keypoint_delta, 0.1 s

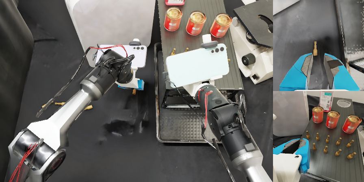R 139 666 385, -16 57 81, 98 1 19, 6. L 6 820 371, 18 95 25, 98 -14 -16, 25. Camera 886, 1 92 40, 100 -2 0

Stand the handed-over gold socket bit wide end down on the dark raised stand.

R499502504504498502493498501 L495507496500504494490503495
